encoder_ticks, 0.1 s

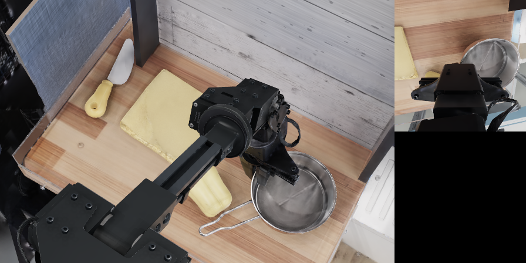R joints -2 22 10 -7 56 9, 349 -26 56, -2 -13 -99, -12 -98 13, 5. Camera 72 -106 778, 36 21 -91, 52 -86 0
2026,2302,2162,1967,2690,2153,5

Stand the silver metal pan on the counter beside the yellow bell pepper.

2026,2345,2168,1961,2652,2164,0
